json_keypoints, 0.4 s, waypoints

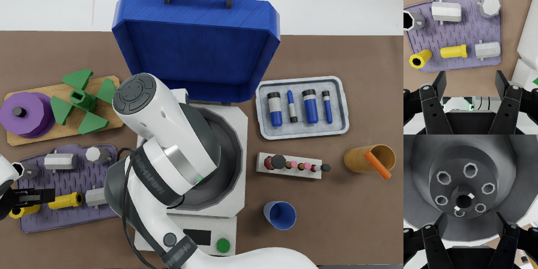R 501 14 178, -16 -23 -96, 75 -66 3, 74. L 400 358 272, 0 0 -100, 7 -100 0, 68. Camera 444 9 851, 16 -2 -99, 0 -100 2
{"right": {"points": [520.0, 41.5, 292.8, 465.3, 44.7, 176.2, 535.9, -17.2, 179.2]}, "left": {"points": [400.7, 358.4, 392.2, 403.1, 314.3, 272.3, 397.2, 402.0, 272.1]}}

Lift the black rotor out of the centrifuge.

{"right": {"points": [522.6, 57.5, 273.8, 465.0, 62.6, 158.8, 535.8, 1.4, 158.6]}, "left": {"points": [400.6, 358.4, 392.2, 403.1, 314.2, 272.3, 397.2, 402.1, 272.1]}}
